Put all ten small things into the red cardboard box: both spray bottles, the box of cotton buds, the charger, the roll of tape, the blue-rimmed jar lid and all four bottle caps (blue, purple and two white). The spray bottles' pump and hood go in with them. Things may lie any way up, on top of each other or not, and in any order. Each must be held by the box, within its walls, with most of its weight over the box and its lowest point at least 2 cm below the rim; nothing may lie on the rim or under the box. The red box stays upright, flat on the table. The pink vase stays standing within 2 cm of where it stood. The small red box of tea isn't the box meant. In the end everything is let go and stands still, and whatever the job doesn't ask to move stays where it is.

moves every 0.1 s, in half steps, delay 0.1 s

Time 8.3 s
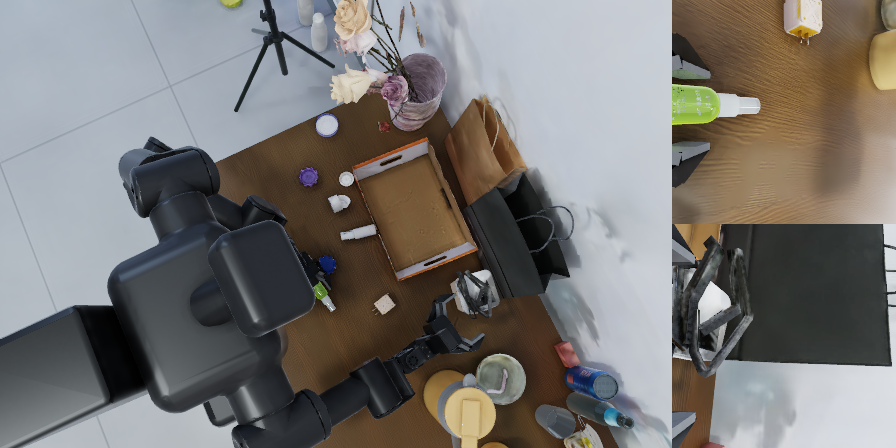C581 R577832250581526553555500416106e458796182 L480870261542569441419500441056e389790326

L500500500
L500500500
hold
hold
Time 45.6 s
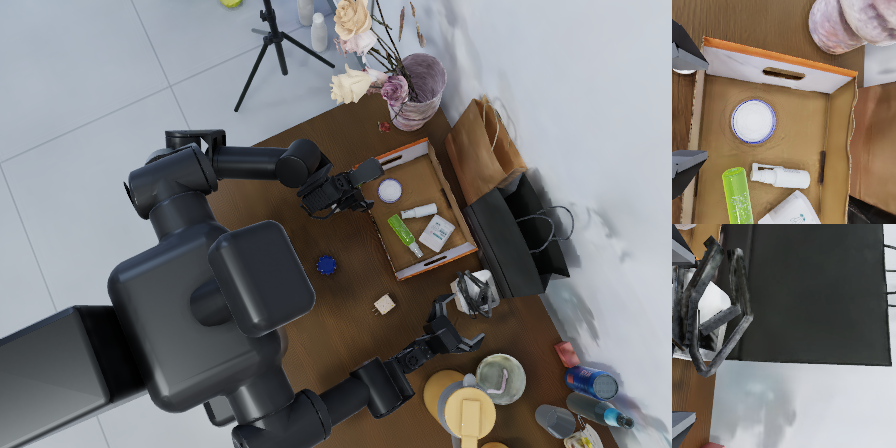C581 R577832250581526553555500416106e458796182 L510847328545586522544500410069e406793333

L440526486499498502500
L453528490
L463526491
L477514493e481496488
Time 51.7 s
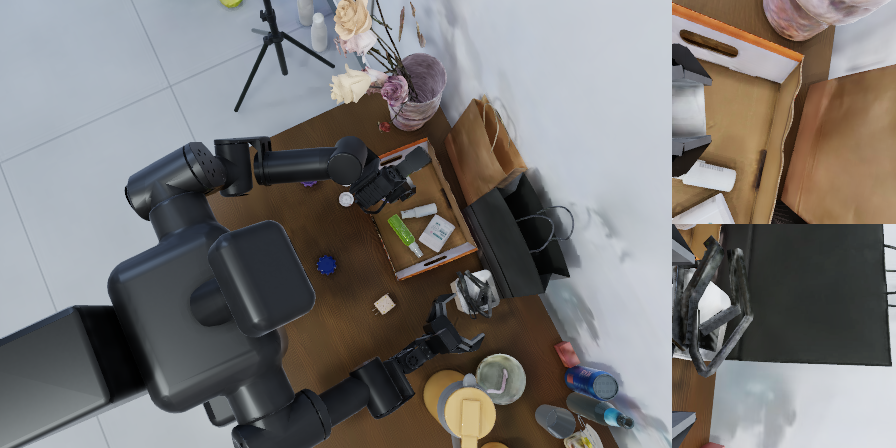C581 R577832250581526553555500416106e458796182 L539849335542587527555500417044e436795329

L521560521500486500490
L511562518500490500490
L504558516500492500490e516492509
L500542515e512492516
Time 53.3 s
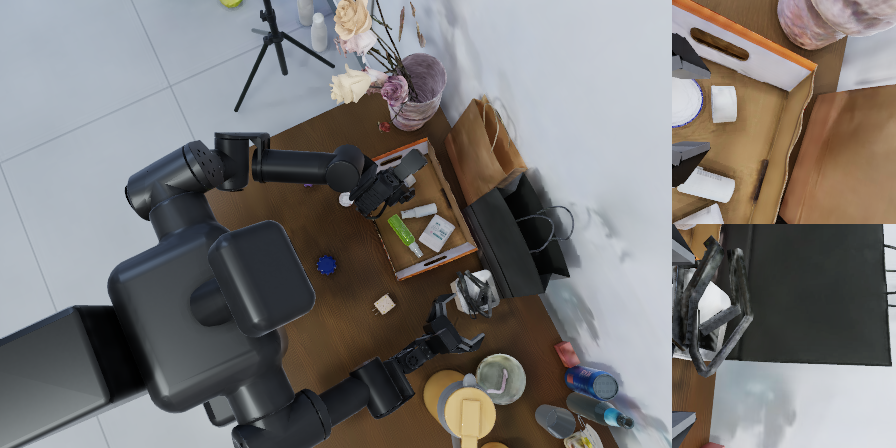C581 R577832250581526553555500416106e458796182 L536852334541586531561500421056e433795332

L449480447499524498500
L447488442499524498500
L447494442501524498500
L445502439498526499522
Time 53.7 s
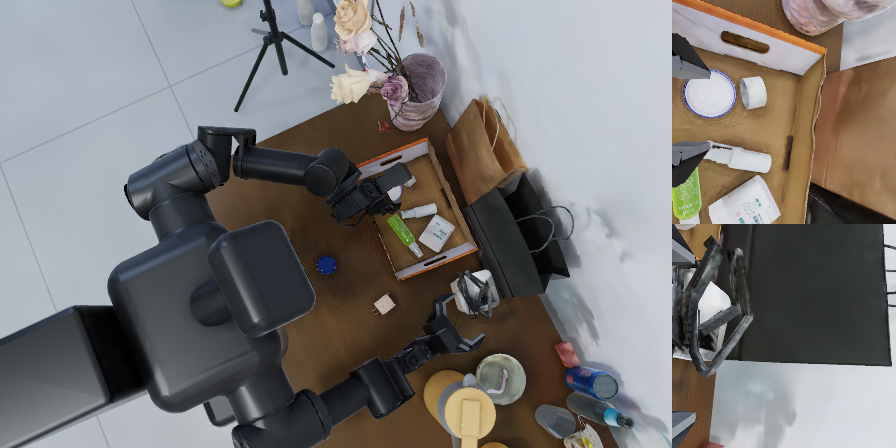C581 R577832250581526553555500416106e458796182 L527847325548584525547499412056e423794336

L445504441498526499522
L444506443501526498515
L443510439499528498500
L441514438498528499500
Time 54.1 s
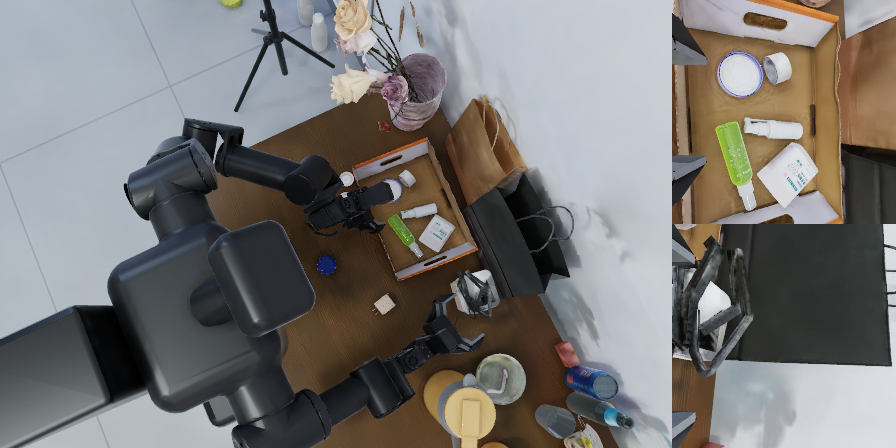C581 R577832250581526553555500416106e458796182 L518847314554583516530499405077e414792339

L443514441500526500500
L443514439498526499500
L443514439498528499500
L443518441498528499500
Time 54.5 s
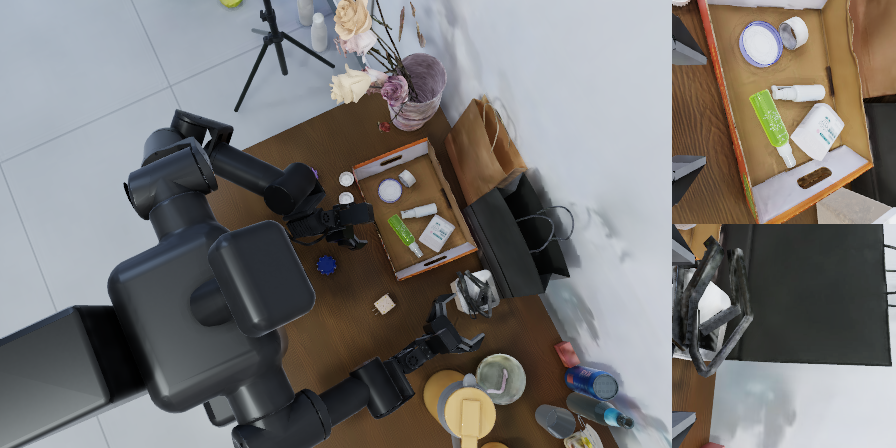C581 R577832250581526553555500416106e458796182 L508849303558581506511499401077e407789342

L443522441498526499500e469488505
L442528443498524499500e470490501
L441530440498524501500
L461520463498514501500
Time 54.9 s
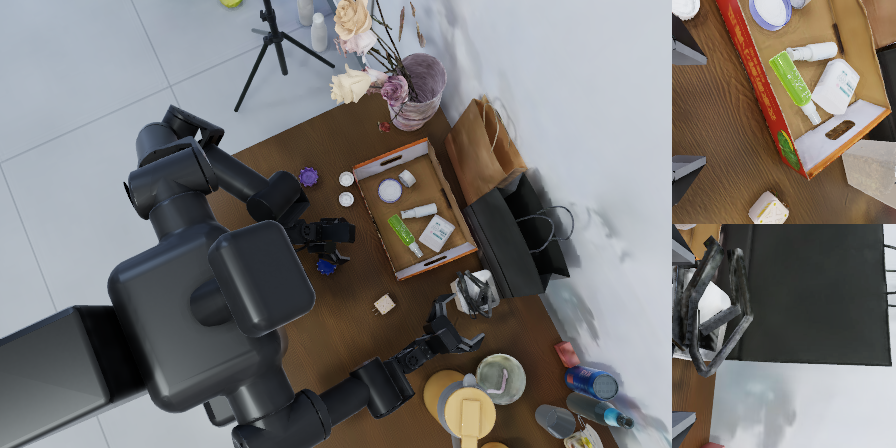C581 R577832250581526553555500416106e458796182 L499853293560580496492500400077e402787344

L468522469498512501500
L469526470498514499500
L464530466498514501500
L475518480498508501500
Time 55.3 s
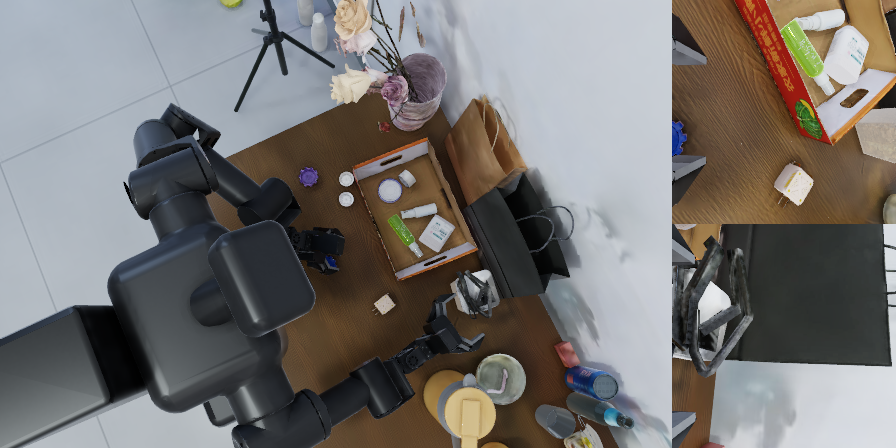C581 R577832250581526553555500416106e458796182 L494857287561579489482500402077e400786344

L480518483499506504500
L481520486
L482520484498504501500
L486516485498504501500
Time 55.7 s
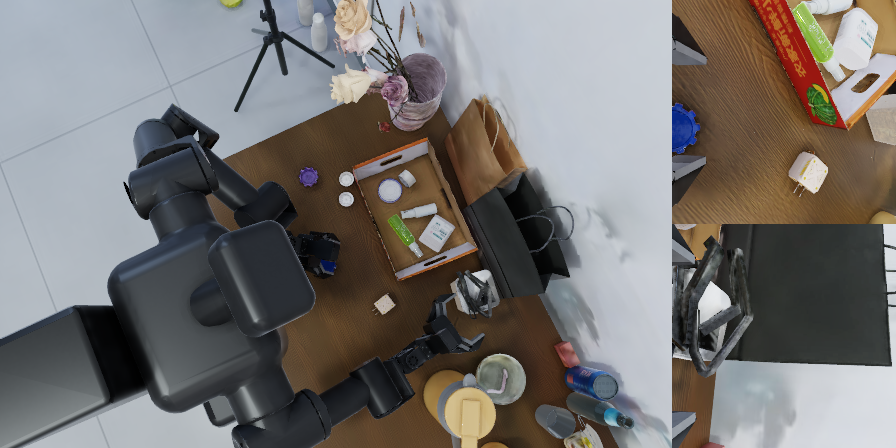C581 R577832250581526553555500416106e458796182 L491860284560579487478501402077e400786344

L483516487498504501500
L487512488
L485514487498504501500
L485514487
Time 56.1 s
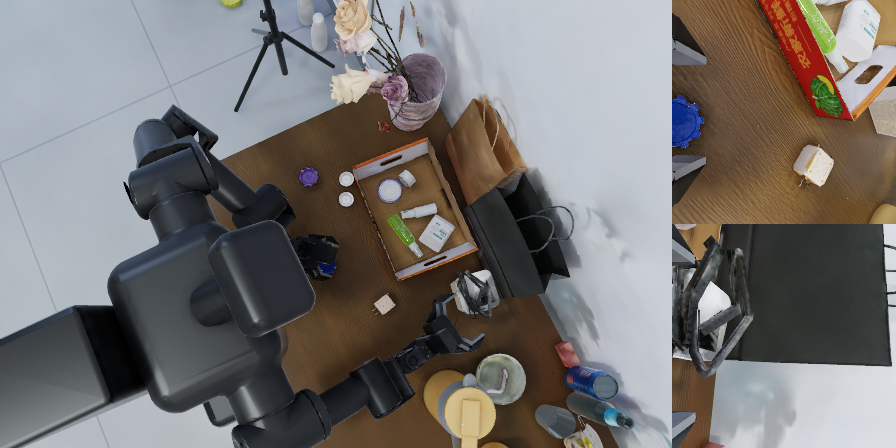C581 R577832250581526553555500416106e458796182 L490862283561578486476501403077e400786344

L486512490
L490506493
L492504493
L492502493
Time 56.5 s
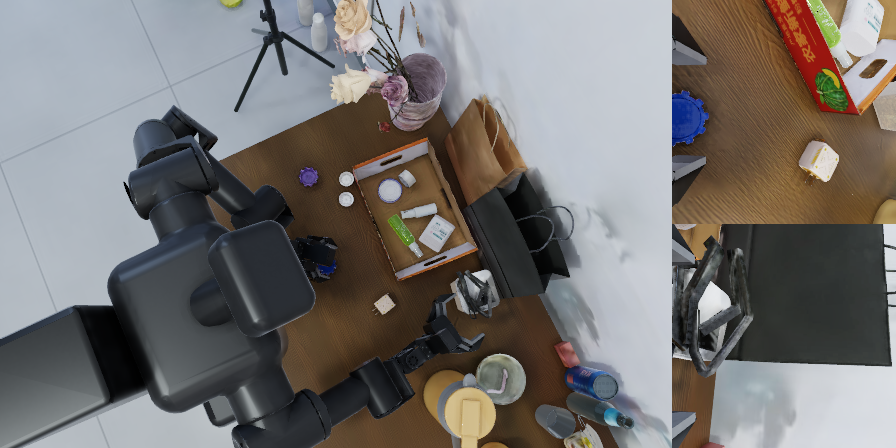C581 R577832250581526553555500416106e458796182 L489864282560578485475501403077e399786344

L492502493
L492502493
L495502496
hold
hold
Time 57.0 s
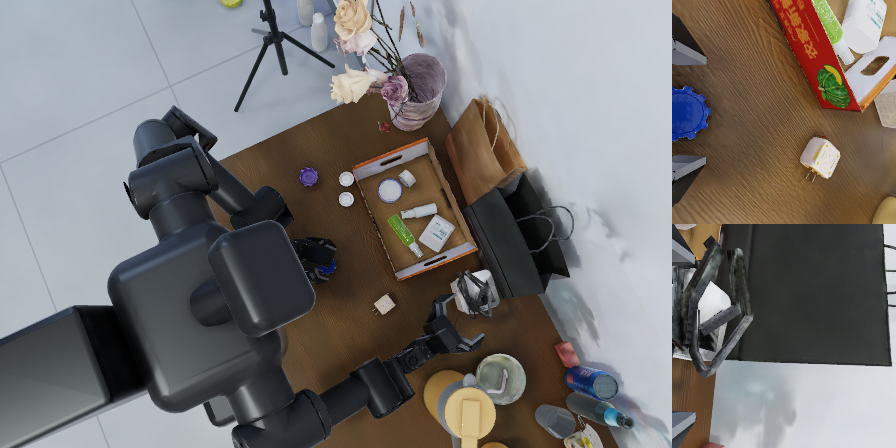C581 R577832250581526553555500416106e458796182 L488864281560579484475500403077e399786344

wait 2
L498516499
L497530497
L497530495
L500520494
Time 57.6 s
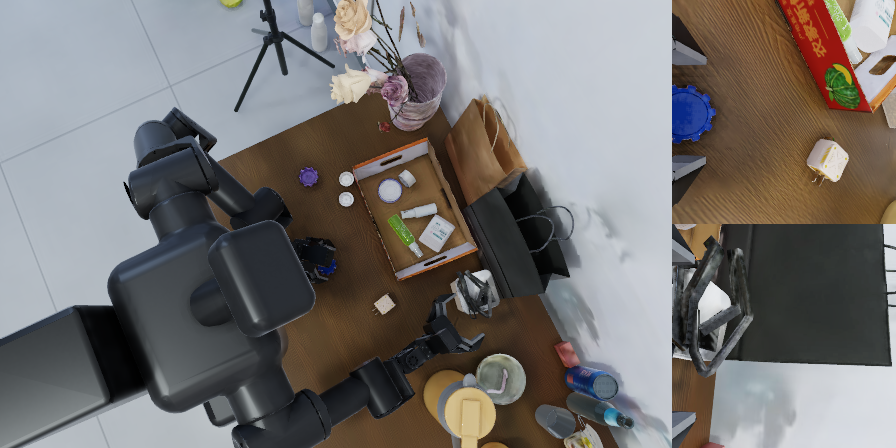C581 R577832250581526553555500416106e458796182 L488868281560579484475500403077e399786343

L501510496500502500460
L501502498500502500460
L502498499500500500460
L502498499500500500460
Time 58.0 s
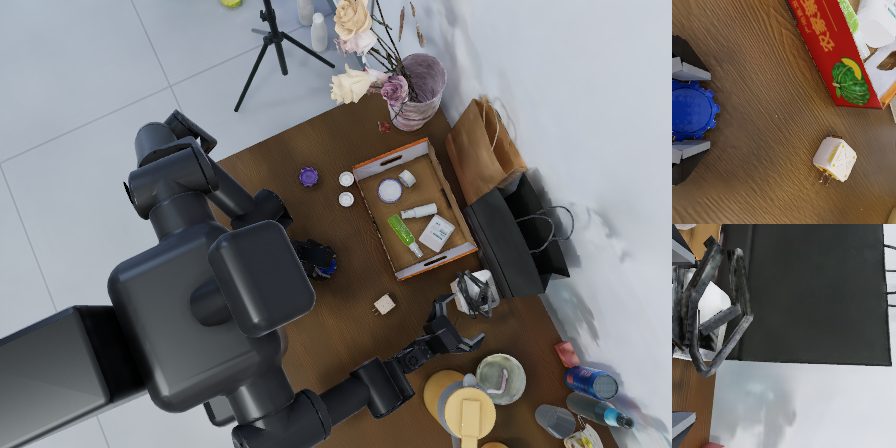C581 R577832250581526553555500416106e458796182 L487870280559579484474500403054e400787342

L502498499500500500460
L502498499500500500460
L502482501
L502466501
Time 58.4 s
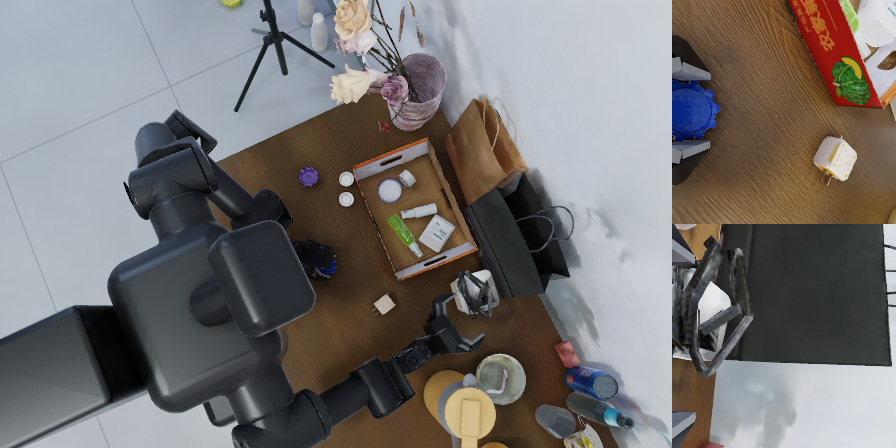C581 R577832250581526553555500416106e458796182 L487869280559579484474500403054e400787342

L504444501
L502432501
L502456501
L499486502
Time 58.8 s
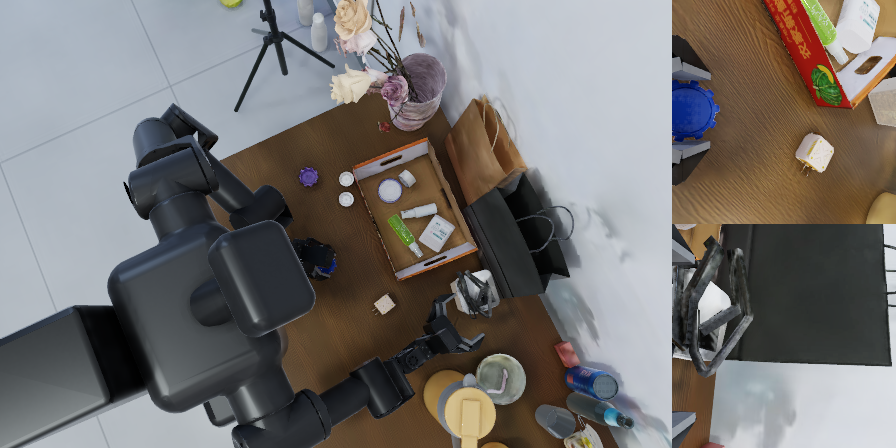C581 R577832250581526553555500416106e458796182 L488859280559579484474500403054e399785345

hold
hold
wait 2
L512482514500496500490
L525462528500494500490
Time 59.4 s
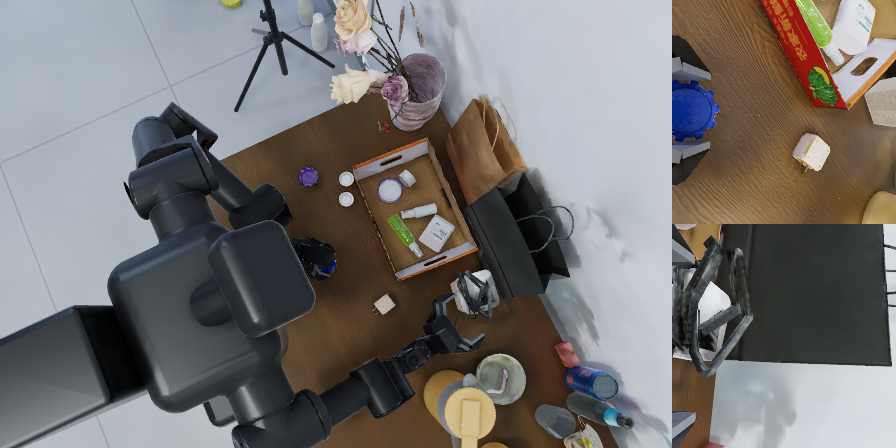C581 R577832250581526553555500416106e458796182 L488857281559579484475500403054e399785345

L538454541501490498490
L544456549501490498490
L547462552501490498490
L551466557501488496490
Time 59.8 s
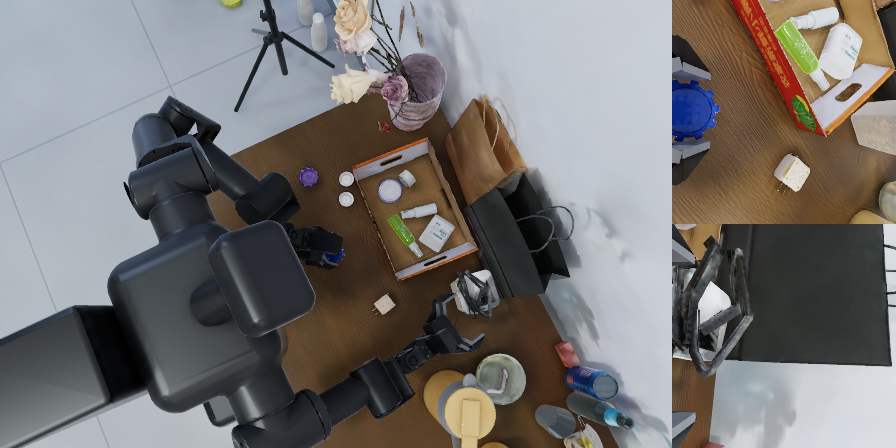C581 R577832250581526553555500416106e458796182 L494850288559580487481499402054e400783348

L551474557501488496490
L551480557502488499490
L551488559502486499490e516510495
L553488558501486498490e517510493
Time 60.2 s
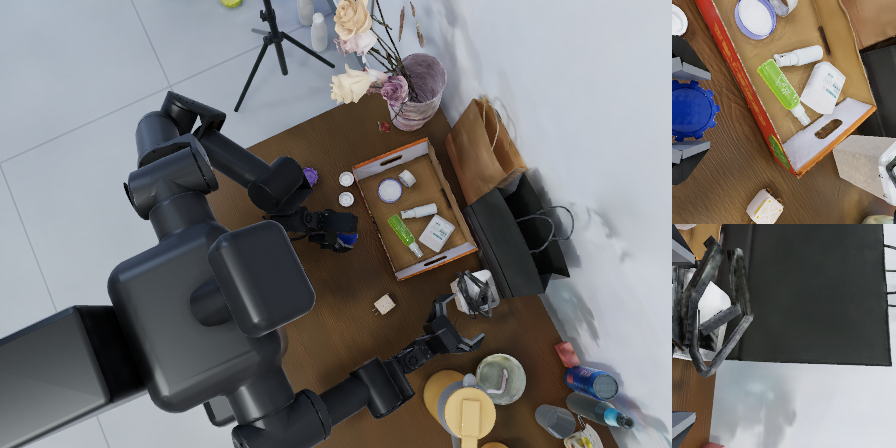C581 R577832250581526553555500416106e458796182 L503845299561579493489500401054e404783350

L550494557500486500490
L551496557501488498490
L553498560501488498490
L553500558500486500490
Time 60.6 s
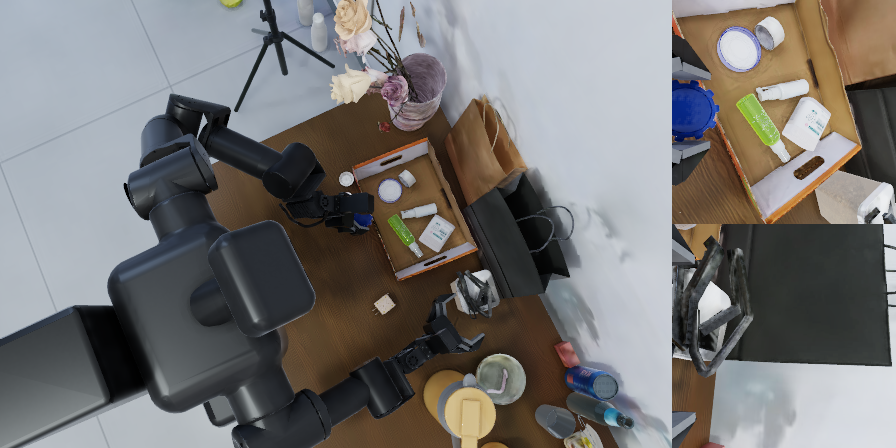C581 R577832250581526553555500416106e458796182 L513844311561579499498500400054e408785349

L553504558501486498490
L551510557501488498490
L548520554500488500490
L549526552501488498490e530514484
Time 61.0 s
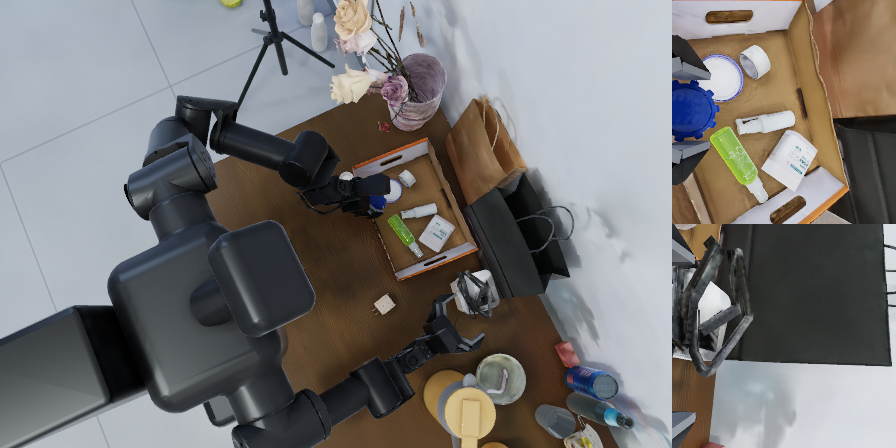C581 R577832250581526553555500416106e458796182 L522847322561579504507500400054e413786349

L543538544501488498490e527516479
L535548538498488499490
L527554527498492499490
L521558521500494500490
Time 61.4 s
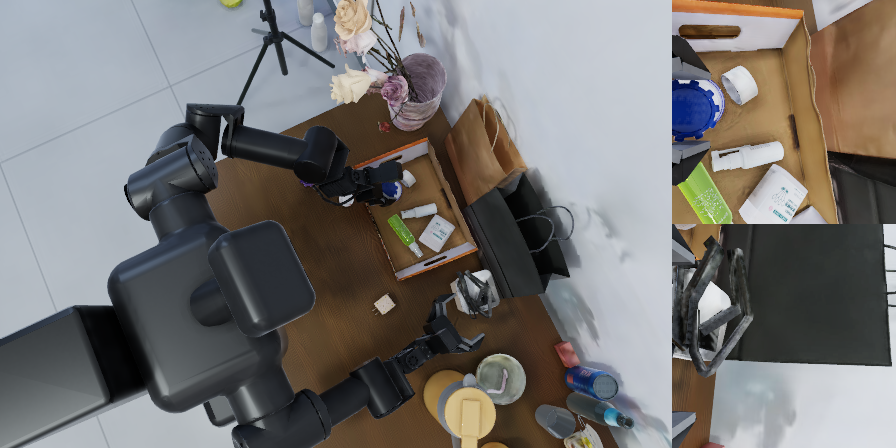C581 R577832250581526553555500416106e458796182 L530855331561579509515500401054e419789346

L512548508
L508534502
L504514499500500500514
L502504499500500500513
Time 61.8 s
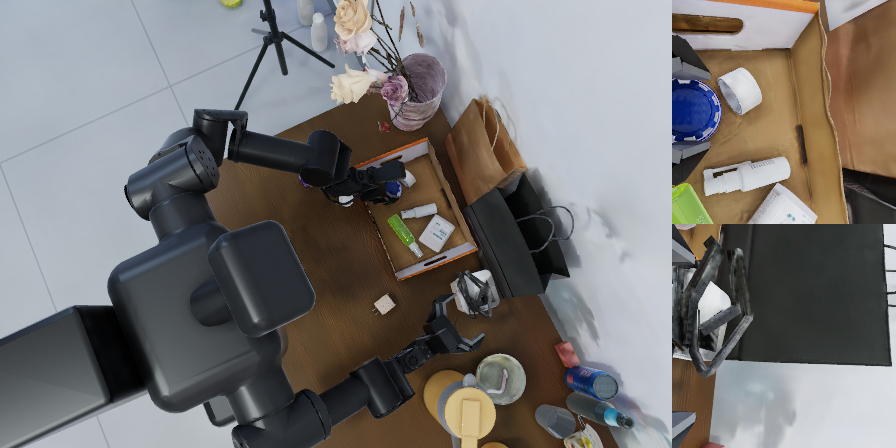C581 R577832250581526553555500416106e458796182 L532864334561579511517500402054e421790343

L502500499500500500511
hold
L490478497
L476458495
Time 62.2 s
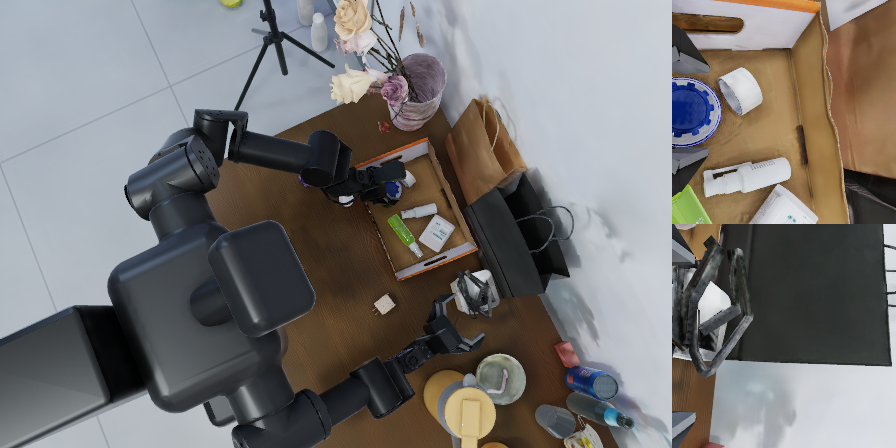C581 R577832250581526553555500416106e458796182 L531863333560579511518500402065e421790344

L459442496499498502500
L447440496
L446448500499498504500
L440460505e448488505
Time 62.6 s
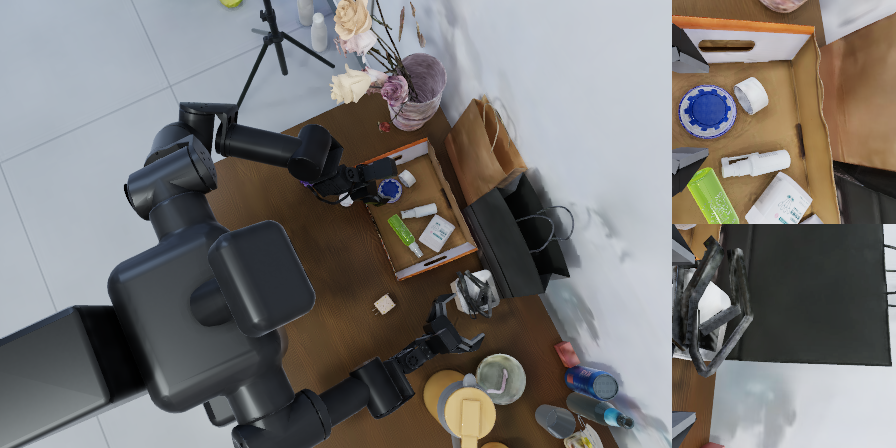C581 R577832250581526553555500416106e458796182 L523852332559580511519500402065e413787347

L438474512499498504500e442484505
L431488514498496506500
L428500518500496506510
L428506518499498504510
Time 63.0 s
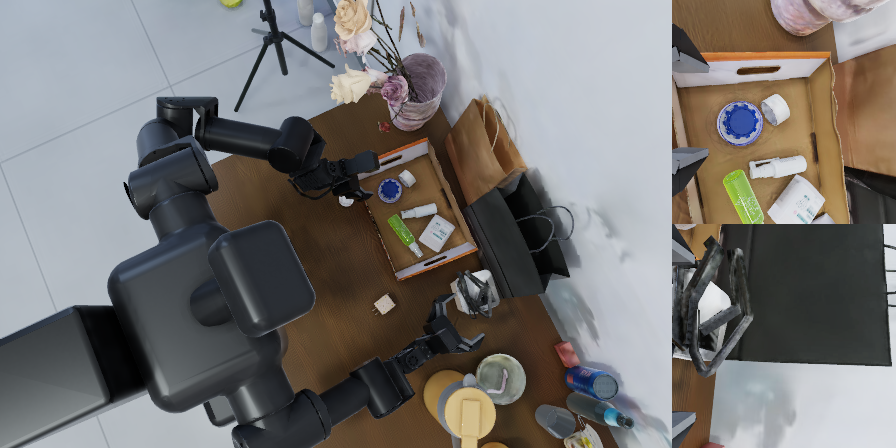C581 R577832250581526553555500416106e458796182 L511847335557582512521499402067e403783349

L428512518498498506507
L428516518500498506500
L430520516500498506500
L429526514498496506500
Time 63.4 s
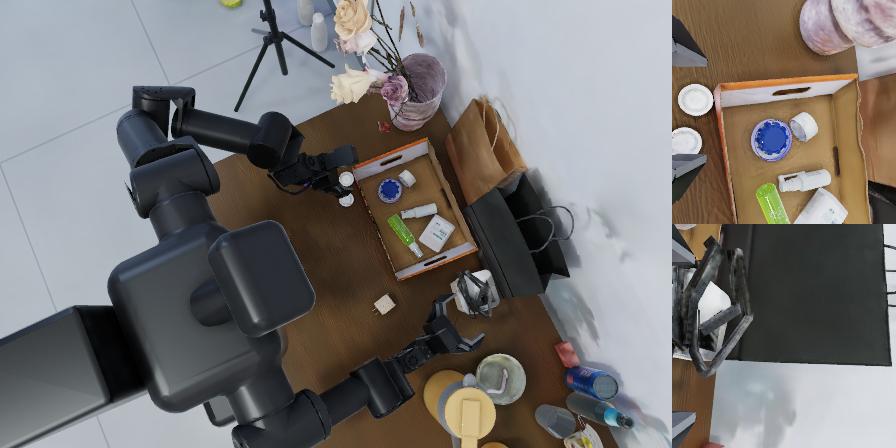C581 R577832250581526553555500416106e458796182 L498848338554583512522500403075e392776352

L431530514498496506500
L429536512498498508500
L456524507
L465524506
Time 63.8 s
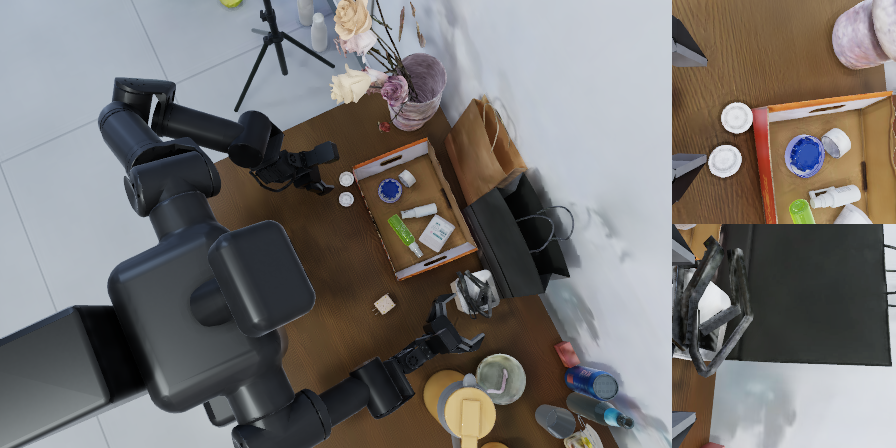C581 R577832250581526553555500416106e458796182 L486854341551585512524499403075e384770353

L469526507501498502500
L460532507e481496488
L476518503
L481516500
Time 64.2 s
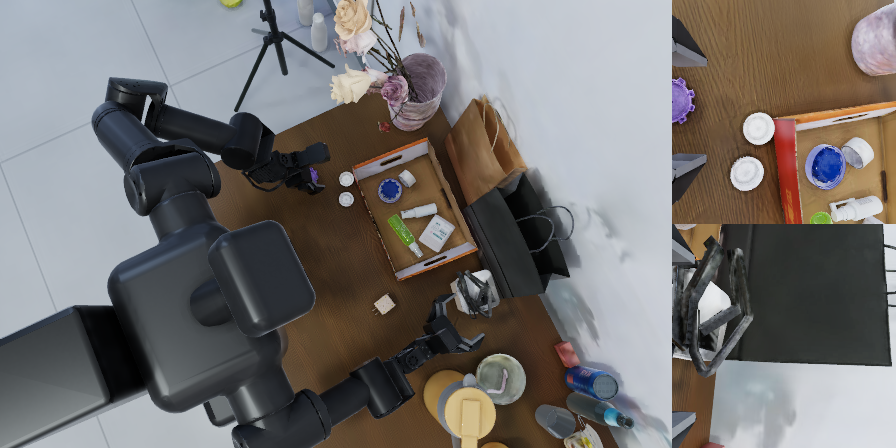C581 R577832250581526553555500416106e458796182 L480858342550586513525500403075e382768352

L487516502
L483520501497498503500
L485516500
L489514501
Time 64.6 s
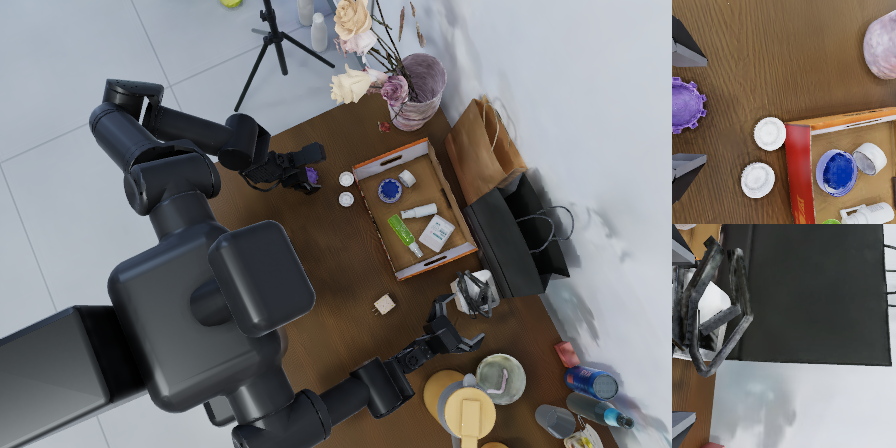C581 R577832250581526553555500416106e458796182 L477861343549586513526500403075e380768351

L489512501
L488512498
L488512498
L492510500
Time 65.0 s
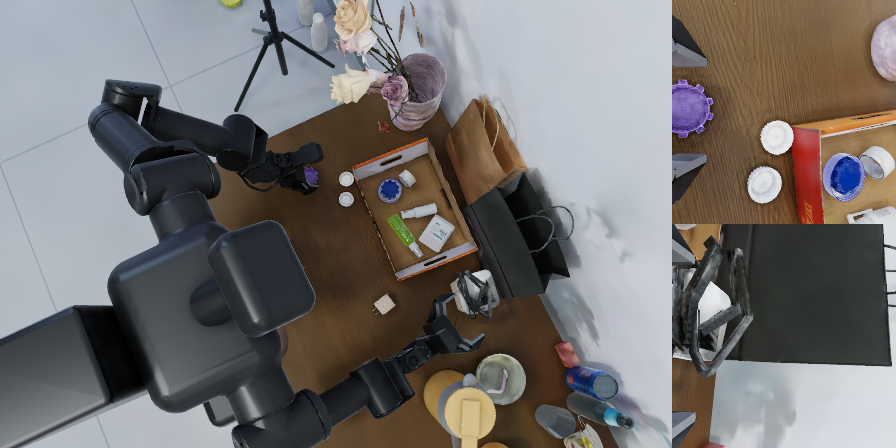C581 R577832250581526553555500416106e458796182 L476863344549586513526500403075e380768351

L494506498
L497504497
L499502498
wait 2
L498512499500510500500
L498522499500520500500
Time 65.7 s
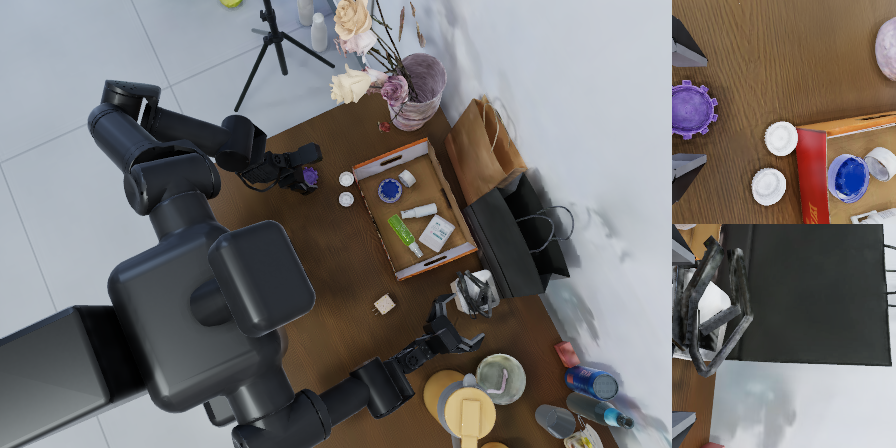C581 R577832250581526553555500416106e458796182 L475864343549586512524499403075e380768351

L498522506502514501500
L502520507502506501500
L503514503
L504510501
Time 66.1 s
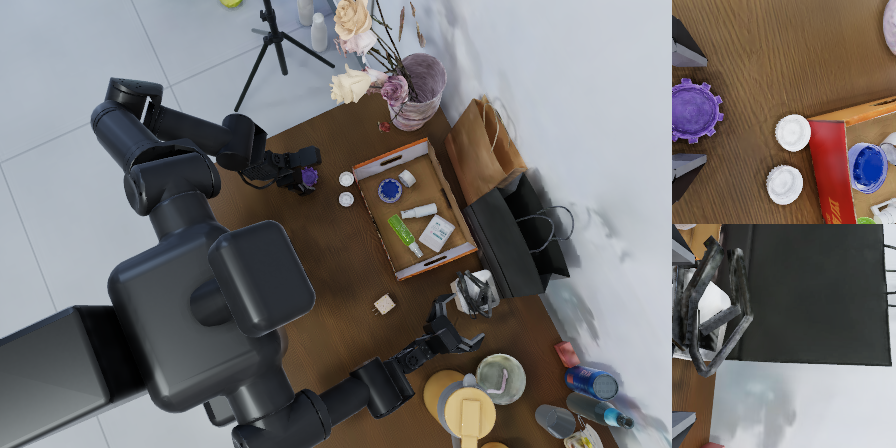C581 R577832250581526553555500416106e458796182 L474869343549587508516500401075e381768352

L504504501500500500460
L502500501500500500460
L504498501501500498460
L502498501500500500460
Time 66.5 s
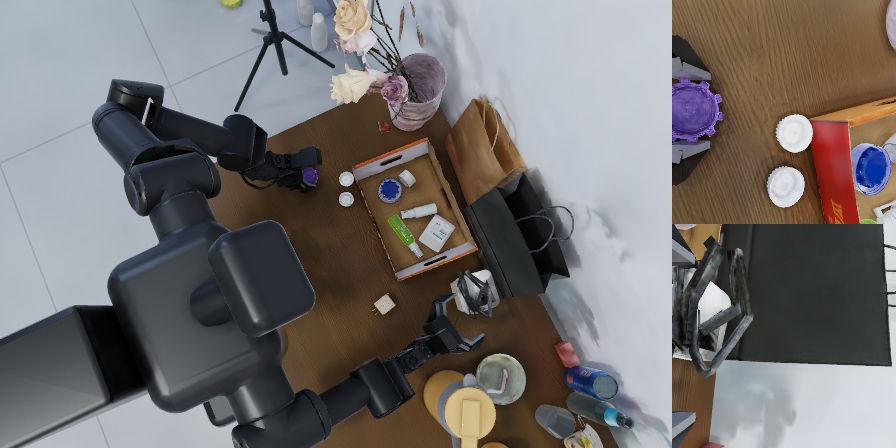C581 R577832250581526553555500416106e458796182 L474870344549587508516500401054e382769351

L500500500500500500460
L502500501500500500460
L502482501
L502466501
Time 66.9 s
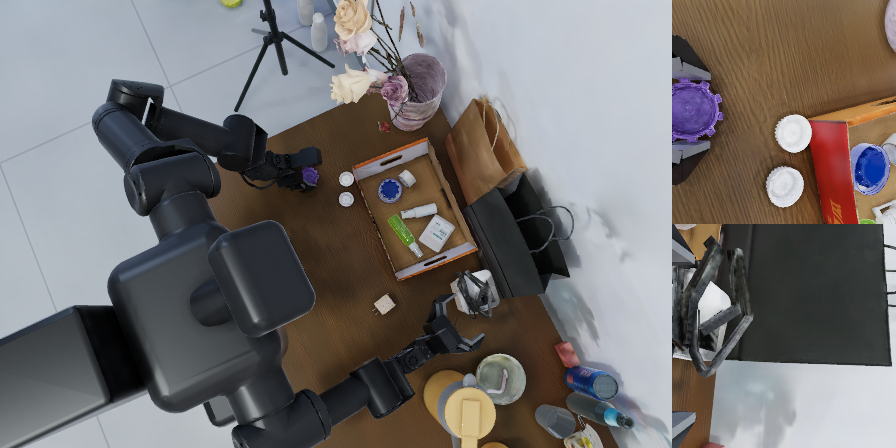C581 R577832250581526553555500416106e458796182 L474869343549587508516500401054e381768352

L501446502
L498434501
L498458501
L498488501
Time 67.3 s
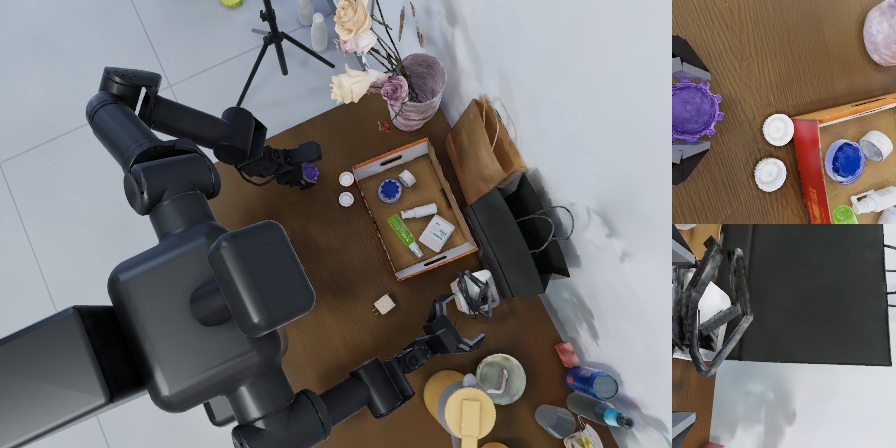C581 R577832250581526553555500416106e458796182 L475859344550587508517499401054e380763355

L496500499
hold
hold
L512488481
L525478459
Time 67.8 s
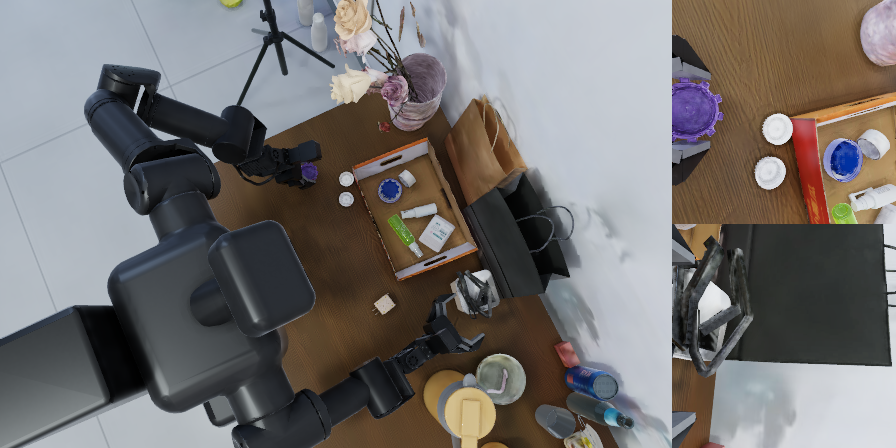C581 R577832250581526553555500416106e458796182 L475858343549587508516500401054e380762356

L542470444
L547470443
L556468448
L562468454
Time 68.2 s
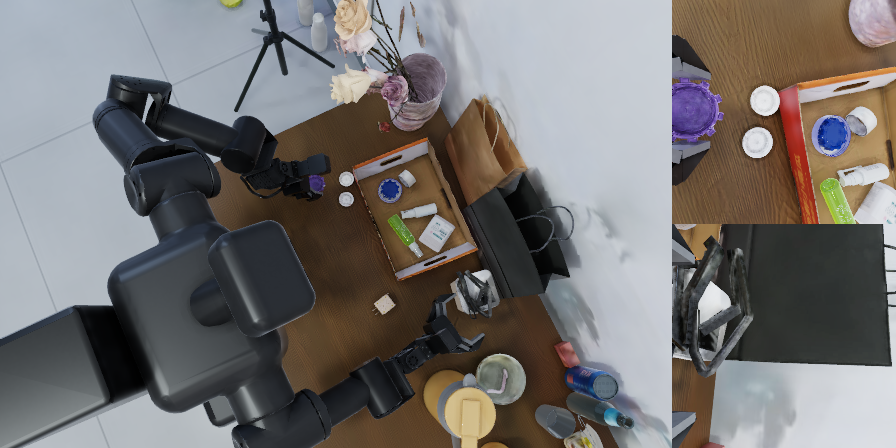C581 R577832250581526553555500416106e458796182 L481854333548587508516500401054e383769353

L570468463
L574470468499498496490
L579474480e559556470
L581480489
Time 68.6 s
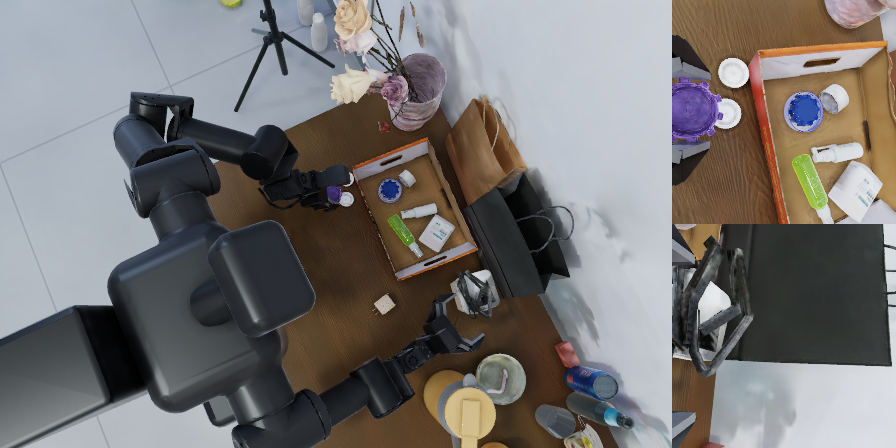C581 R577832250581526553555500416106e458796182 L493849326548587508517500401054e392779348

L581482502
L581486508
L580490518
L579492522
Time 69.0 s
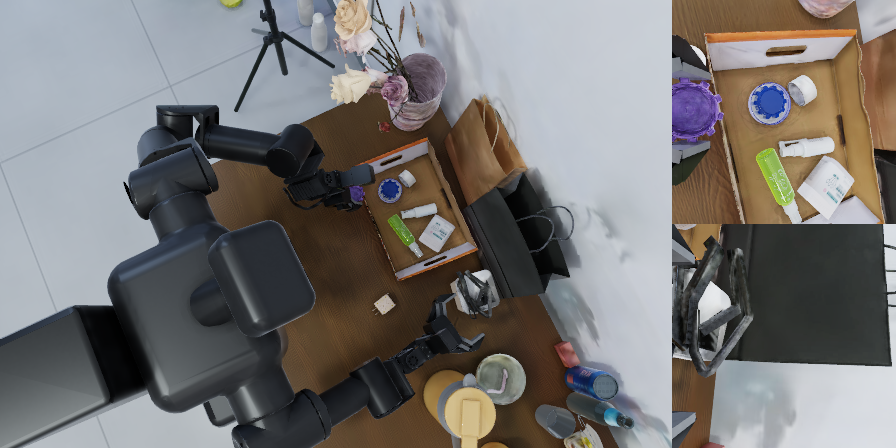C581 R577832250581526553555500416106e458796182 L507846326548587508517500401054e406787345

L577504523
L573514522
L559534518
L550548513
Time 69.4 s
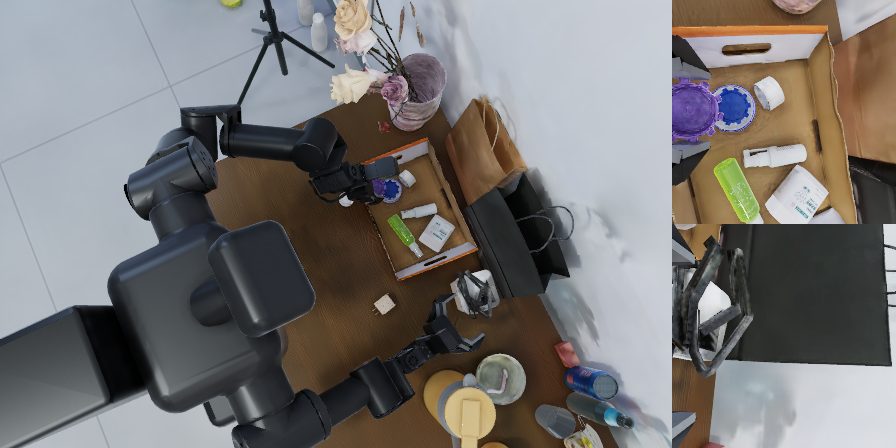C581 R577832250581526553555500416106e458796182 L521849331549587508517500402054e418789344

L534558504
L525560501
L513548498
L507532496e509508484
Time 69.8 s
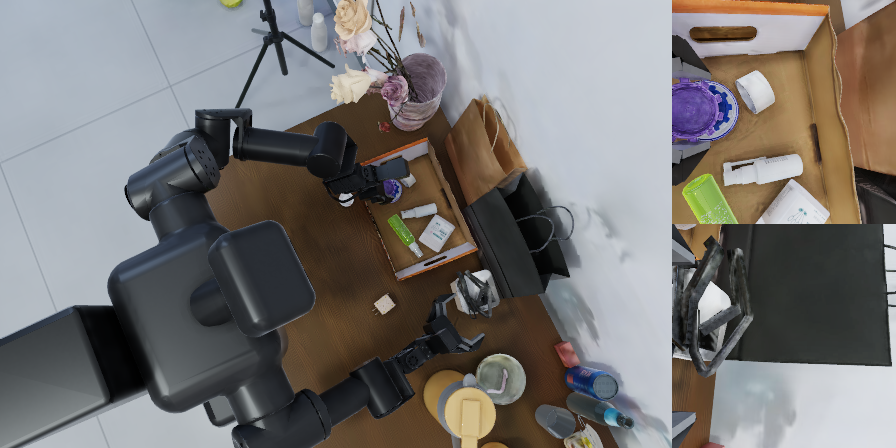C581 R577832250581526553555500416106e458796182 L528860333549587508517500402054e424790343

L505514497500500500514e504506487
L501506496500498500513
L498504499500500500511
hold
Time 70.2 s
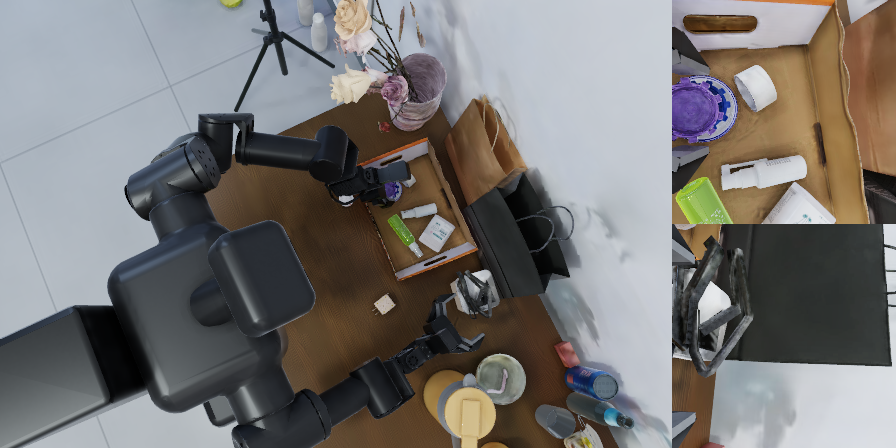C581 R577832250581526553555500416106e458796182 L528863332549587509517500402063e425791341

L492476500
L485452495
L471436493500496500500
L455434490500494500500
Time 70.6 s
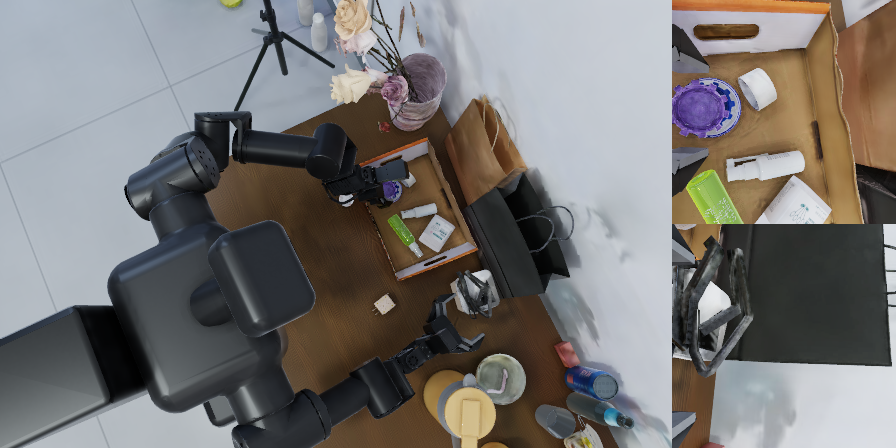C581 R577832250581526553555500416106e458796182 L526857331549587509518500402065e422791342

L446448486499494498491
L442462484500494500491
L432480482499494502494
L432486482
